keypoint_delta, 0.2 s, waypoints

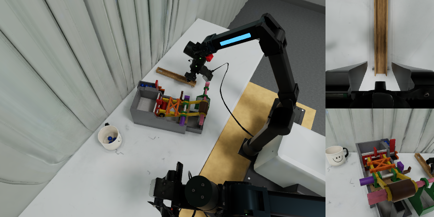R 140 815 692, -20 97 10, 47 1 88, 50. L -34 593 73, -84 52 13, -16 -1 -99, 44. Camera 874, -1 86 52, 100 1 0

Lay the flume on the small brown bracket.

R498516502501500504497500496 L500500500499500496501500504
